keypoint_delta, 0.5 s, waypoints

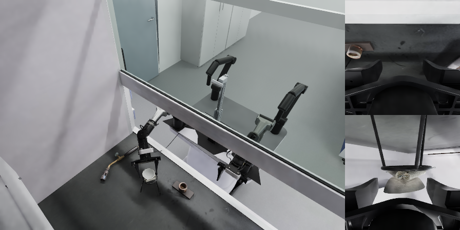R -131 999 593, 22 29 -93, 97 0 23, 83. L 278 1002 537, -38 81 -44, 75 0 -66, 83. Camera 1155, 0 69 73, 100 0 0

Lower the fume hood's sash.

R501462517495501500504503502 L525441554440416447487486484
